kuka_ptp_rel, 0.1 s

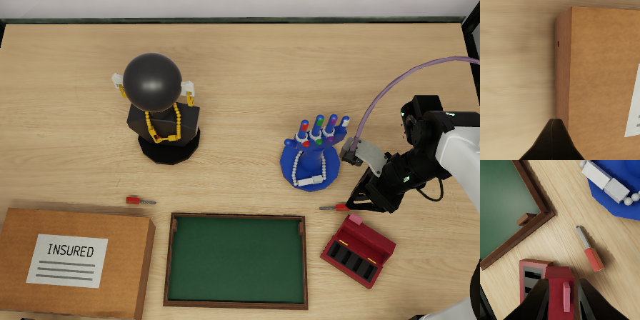R joints -1 98 65 -66 -31 -54, 265 -224 95, -11 51 -85, 76 -52 -40, 22. L joints 50 89 64 -71 14 53, 183 456 109, 11 -24 -97, -8 -97 23, 0. Camera 6 -1 871, 40 -1 -92, -1 -100 1

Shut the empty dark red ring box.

R: PTP_REL {A1 -0.03, A2 -0.12, A3 -0.07, A4 0.05, A5 -0.07, A6 0.08}
R: GRIP(22.9)
